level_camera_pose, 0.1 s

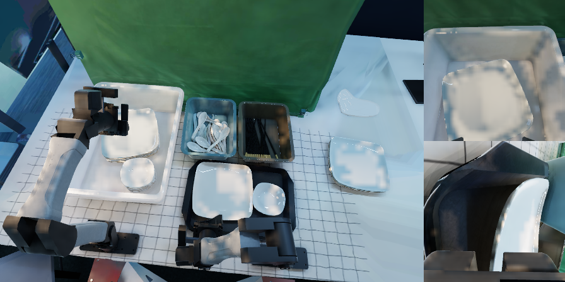R 57 941 223, 4 56 83, 5 -83 56, 3. L -311 714 474, 6 70 71, 100 1 -9, 73. Camera 966, 2 86 51, 100 -3 0
R514735306504556583505417556003 L422679368506570571600501491073

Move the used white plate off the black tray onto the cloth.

R513729304506547588502412547000
